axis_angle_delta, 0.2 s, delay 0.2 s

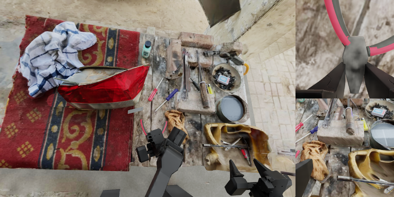R 351 -251 303, 79 -1 -61, -2 -100 -1, 86. L 419 7 48, 20 10 -98, 28 -96 -4, 15. Camera 420 144 845, 27 -14 -95, -3 -99 13

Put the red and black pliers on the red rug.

right position: 0.0 0.0 0.0; gripper: 8.6
left position: 0.2 -0.1 0.3; rotation: -0.49 -0.54 -0.69 0.2; gripper: 0.0
